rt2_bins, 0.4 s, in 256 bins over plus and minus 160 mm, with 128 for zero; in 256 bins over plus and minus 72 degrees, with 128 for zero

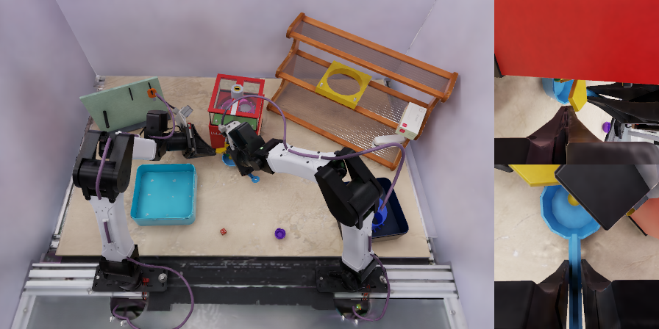R 343 5 46, 46 33 -82, 60 -80 1, 12. L 392 101 61, 30 -88 -36, -20 -43 88, 0. Camera -155 3 963, 48 -2 -88, 0 -100 2

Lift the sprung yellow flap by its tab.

0 128 128 128 128 128 128 255 128 128 128 128 128 128 255
